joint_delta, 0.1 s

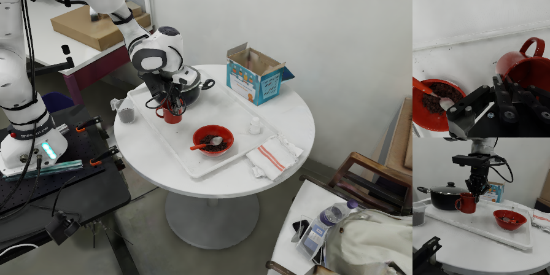R joints -7 18 -1 -140 3 157 -3, 482 -66 120, 0 4 -100, 13 99 4, 4. Camera 105 -928 855, 38 62 -69, 85 -52 0

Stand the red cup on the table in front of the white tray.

R504443499424498526503496
